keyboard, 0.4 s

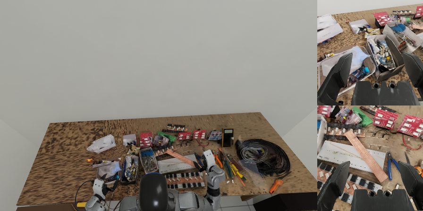R 246 936 384, -35 58 73, 91 4 41, 84. L -306 958 286, 33 28 90, 94 -9 -32, 84. Camera 1134, -1 74 68, 100 2 0

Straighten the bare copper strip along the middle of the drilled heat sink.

R> a3 f8 w3 k3 q3 l2 x6 L> d33 f4 w19 k2 e6 j3 x5
